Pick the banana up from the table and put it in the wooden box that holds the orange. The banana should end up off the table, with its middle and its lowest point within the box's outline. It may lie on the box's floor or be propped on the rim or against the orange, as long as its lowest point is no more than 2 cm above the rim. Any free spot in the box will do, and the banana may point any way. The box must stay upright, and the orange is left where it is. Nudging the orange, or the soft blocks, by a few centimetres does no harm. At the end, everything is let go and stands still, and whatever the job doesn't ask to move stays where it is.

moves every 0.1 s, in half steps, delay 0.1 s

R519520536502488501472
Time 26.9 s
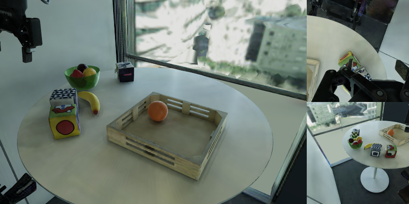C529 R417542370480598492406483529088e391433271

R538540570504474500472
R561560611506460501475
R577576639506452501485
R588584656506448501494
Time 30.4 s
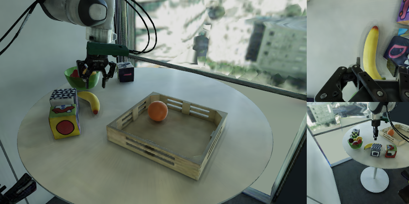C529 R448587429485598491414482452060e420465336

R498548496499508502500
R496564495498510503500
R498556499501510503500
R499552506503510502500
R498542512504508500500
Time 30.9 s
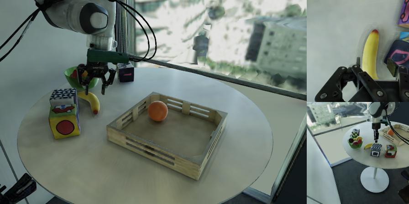C529 R447594426483598488414480453060e421468338

R495538513506508501500
R494534515507508500500
R494532515507508500500
R492530514507508500500
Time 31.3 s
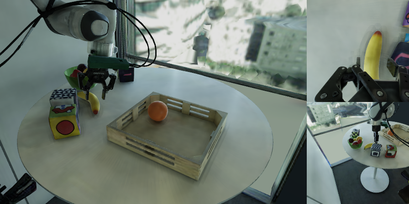C529 R447599426483598488414479453060e422470339

R491528511506508501500
R491526511504508500500
R491524511504508500500
R493518512507508500500
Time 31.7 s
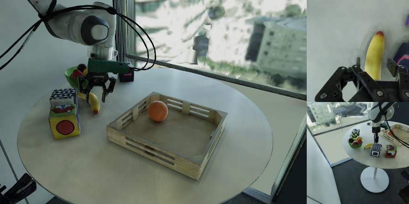C529 R446602426483598488414479454060e422471340

R494514515507508500500
R494510515507508500500
R493508512504508500500
R493508512504508500500
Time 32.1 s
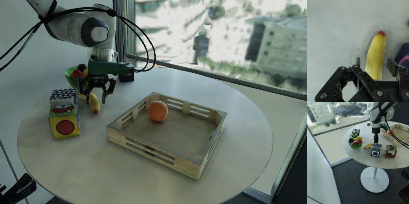C529 R446603426483598488414479453060e422472340

R493508512504508500500
R494508510504506500500
R496506507
R497504501
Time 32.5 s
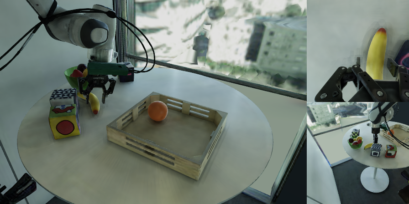C529 R446604427482598490413480455060e422472340

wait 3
R500498496
R500498496
R500498496
R502498497
R501496498
R501496498
R501496498
R501496498
R501496498
R501496498
hold
hold
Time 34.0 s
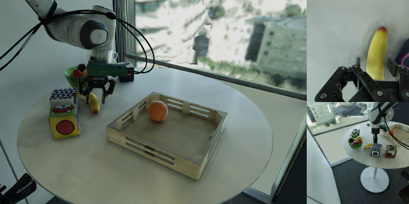C529 R446604428482598491412480456060e422473340

hold
hold
hold
R501502498500500500460
R501502498500500500460
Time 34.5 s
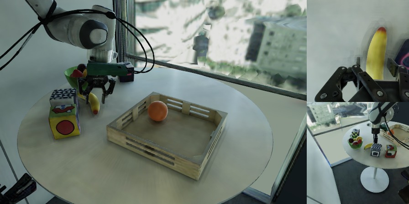C529 R446604427483598491412480456058e422472340

R503482502500500500460
R507460504500500500460
R514420508500498500462
R518386508500498500468
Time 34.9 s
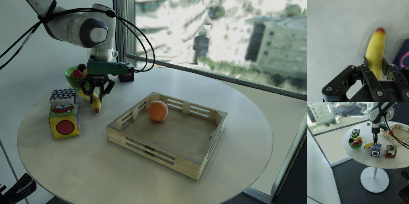C529 R446602428483598492412481456032e422471339

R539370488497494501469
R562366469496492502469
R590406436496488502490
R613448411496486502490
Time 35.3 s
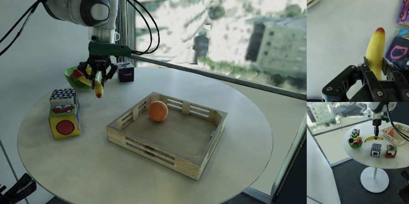C529 R452585427484598493413482455029e421464334

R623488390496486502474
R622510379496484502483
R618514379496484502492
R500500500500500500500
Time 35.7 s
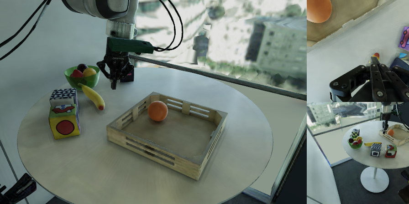C529 R470581413483598492415481451001e425460328

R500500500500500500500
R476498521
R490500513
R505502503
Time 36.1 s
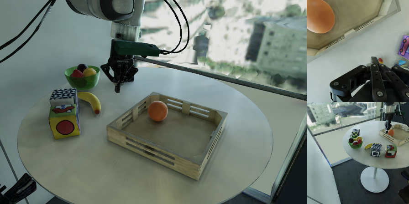C529 R472581410483598491415481450000e427459327

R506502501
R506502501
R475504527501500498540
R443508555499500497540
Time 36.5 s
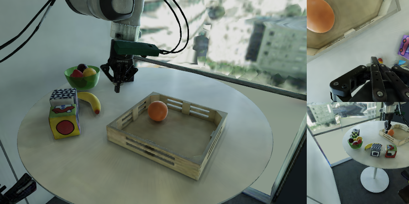C529 R472581410483598491415481450001e426459327

R408514584499498497540
R389522602498496496540
R394552601499494495539
R408582592499496495530
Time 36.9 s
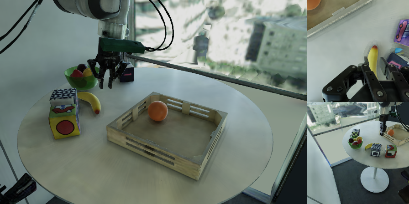C529 R458581419483598491416481450034e423460330

R441608563499498497521
R468620539499500497512
R494608522
R504588516
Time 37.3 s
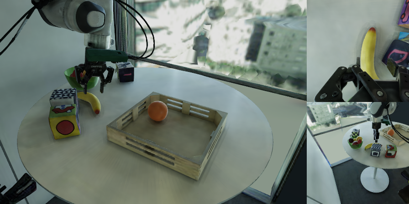C529 R446594426484598491416482449060e421466336

R506562517
R505544519
R505528519
R505518519
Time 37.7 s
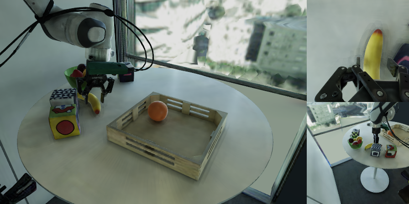C529 R445603426484598491416482449060e422470339

R505514519
R505512519
R505512519
R504512516
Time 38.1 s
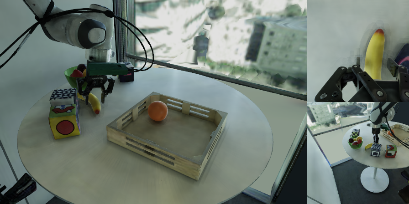C529 R446603426485598491416482449060e422471340

R503510511
R501506505
hold
hold
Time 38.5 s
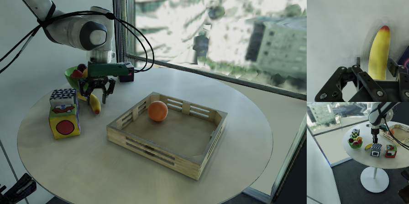C529 R446605429485599491416483449060e422473341

R499496497
R499496495
R499496495
R497496494
R497496494
R497496494
R499496495
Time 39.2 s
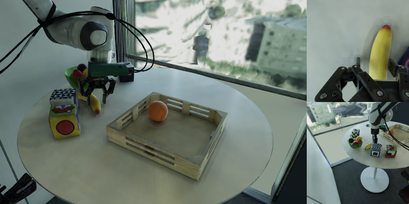C529 R446605429485599491416483449060e423474341

R499496495
R500496496
R499496497
R499496497
R499496497
R499496497
hold
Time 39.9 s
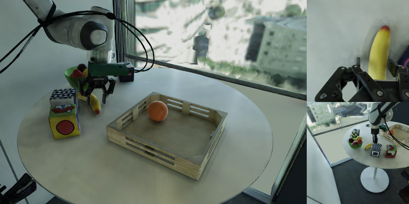C529 R446605429485598491416483449060e423474341

hold
hold
hold
hold
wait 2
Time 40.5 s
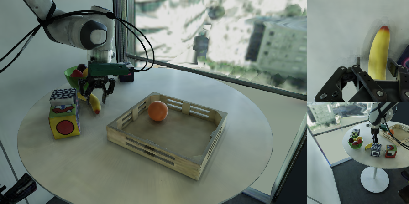C529 R446605428485598491416482449060e423473341

hold
hold
hold
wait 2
R501502503500500500460
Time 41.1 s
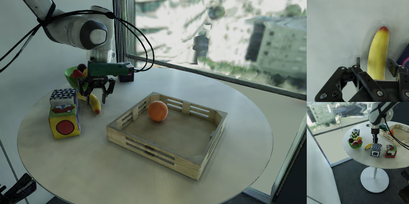C529 R446605428485598491416482449060e422473341

R501502503500500500460
R501502503500500500460
R501502503500500500460
R501502503500500500462
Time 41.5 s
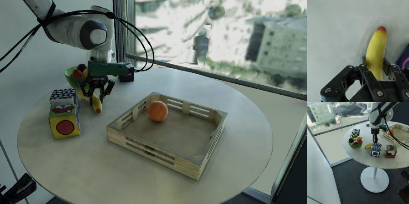C529 R446605428485598491416482449035e422473341

R501502503500500500467
R501502503500500500468
R501502503500500500468
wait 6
R504482505
R506462506
R513420510
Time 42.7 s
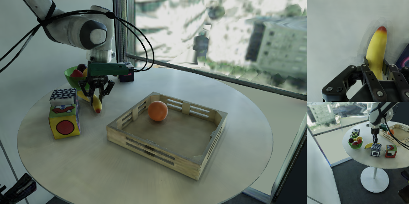C529 R446604428485598491416482449031e422473340

R517384510
R540362491500498500490
R559358469500496500490
R587398432497494501490
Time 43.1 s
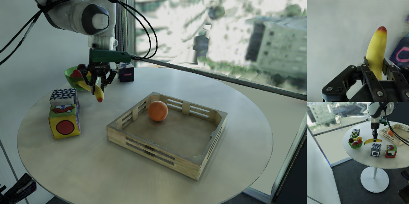C529 R450591430485599491416483449031e422469337

R603442405499492502490
R612480384499490502490
R614502374499488502490
R610504372499488502490
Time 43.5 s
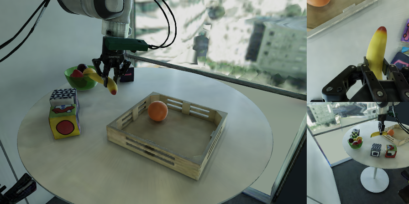C529 R466582419485598491416483448031e426462330

R606500379500488500490
R606494383503488499490
R607492386503488499490
R608492387504488498490
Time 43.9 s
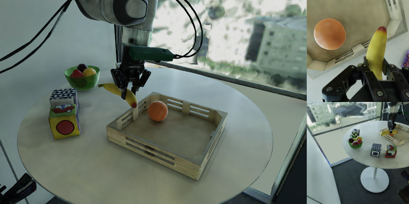C529 R484583402484598489418481446031e432461325

R608494387504488498490
R602496395504490498490
R596496401505490499490
R578496420505490499490
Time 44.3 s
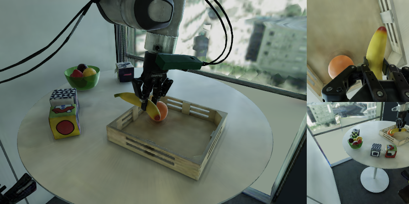C529 R502584385485598488419481444031e437460319

R564496437504490498490
R544496459504490498490
R532498472504492498490
R521498487504492498490
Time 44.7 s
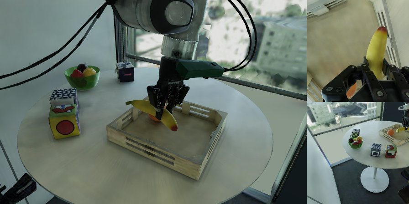C529 R511584375485598488420481443031e441460316

R515498495504492498490
R510498499504494498490
R509498501504494498490
R508498502504494498490
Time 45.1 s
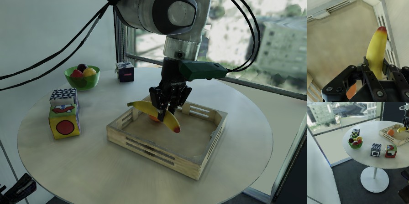C529 R512584374485598488421481442031e441460315

R508498502504494498490
R506498501
R504498500
hold
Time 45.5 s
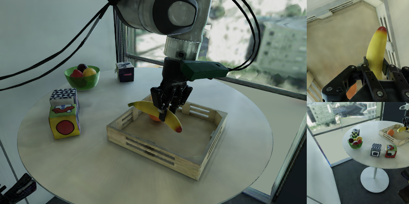C529 R514584374486598489422482440031e441460315

hold
R495498501
R495498501
R495498501
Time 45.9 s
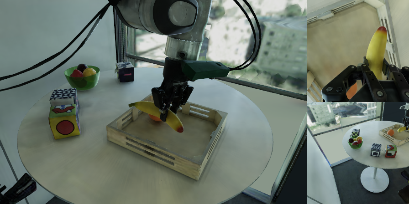C529 R514583374487599489422483440031e441460315

R496498500
R496498500
hold
hold
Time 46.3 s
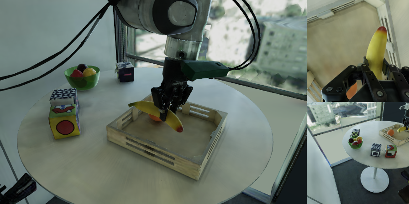C529 R514583374486599489422483440031e441460316

hold
hold
hold
hold
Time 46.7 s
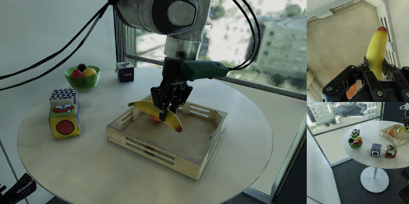C529 R513583374486598490422483440031e441460315

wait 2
R500532500
R502562501
R502574501
R503586502
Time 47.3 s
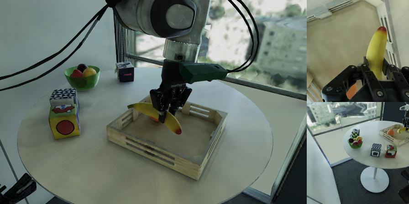C529 R513586373487599490422483440031e441460316

R506588506
R508578507
R507566508
R508552509
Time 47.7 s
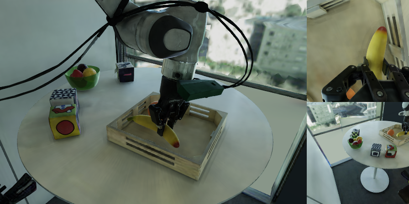C529 R512597372487599489422483440031e444465318

R509540512
R509528512
R511520513
R511514513499500502528
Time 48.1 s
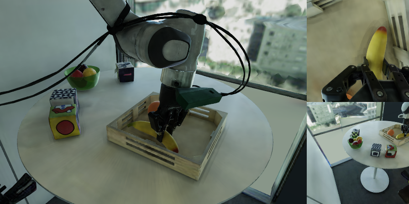C529 R512601372487599489422483440031e445467319

R511512513499500502528
R511512513499500502528
R511512513499500502520
R507514511499500502512
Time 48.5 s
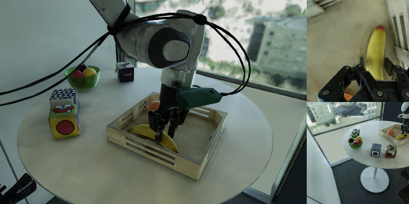C529 R513601373487599490422483440052e445467319

R503512506
R501508503
hold
R497496501
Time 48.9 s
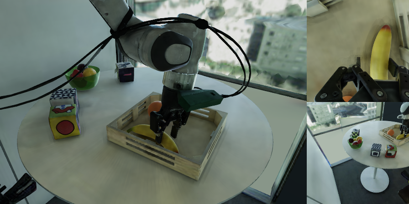C529 R514604374487599489422483440059e446470320

R496494500
R497494498
R497496498
R498496496
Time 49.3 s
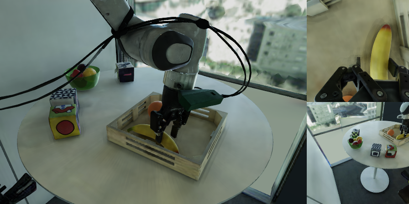C529 R514603374486598489422482440059e446470320

R500476500
R502456501
R507424504
R509398508
R512380507
R514374508
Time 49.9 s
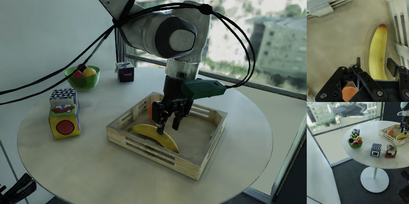C529 R515594376486598489422482440059e445467319

R508408502
R505448496
R502482492
R501502491
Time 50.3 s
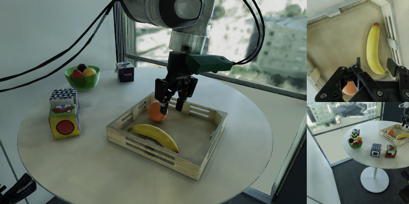C529 R516580377486598490422483440059e442462317

R501506491
R502506492
R502506492
R501504494
R500504496
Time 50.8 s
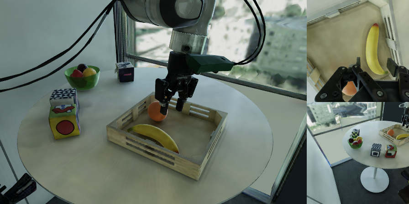C529 R517580377485598490422482440059e442462317

hold
hold
hold
hold
hold
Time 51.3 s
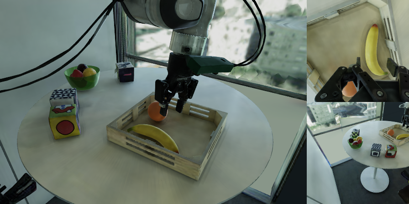C529 R516581376485598489422482440059e442462316

hold
hold
hold
hold
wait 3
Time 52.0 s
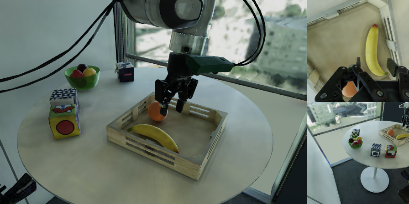C529 R517581376486598489422482440059e442462316

hold
hold
hold
hold
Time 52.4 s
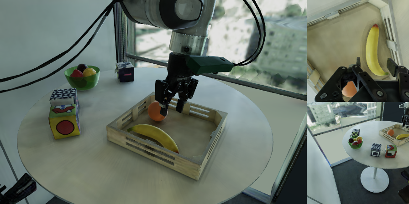C529 R517581376486598489422482440059e442462316

hold
hold
hold
hold
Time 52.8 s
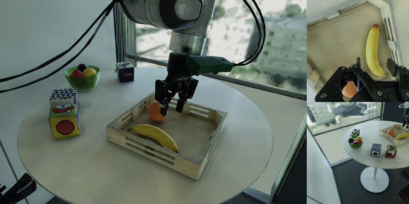C529 R517581376486598489422482440059e442462316

done
